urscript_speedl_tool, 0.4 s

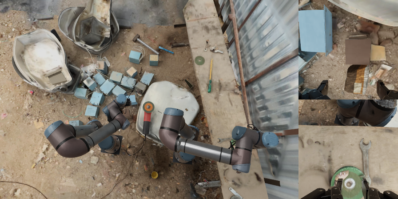R 583 1197 75, 0 100 0, -12 0 99, 38. L -264 1548 397, -21 98 0, 15 3 -99, 87. Camera 1615, 0 95 30, 100 0 0

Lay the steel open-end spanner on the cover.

speedl(in_tool([0.073, 0.090, 0.137, 0.00, 0.00, -0.14]), a=5) # right
rq_move(145) # right
speedl(in_tool([0.000, 0.000, 0.000, 0.00, 0.00, 0.00]), a=5) # left
rq_move(0) # left
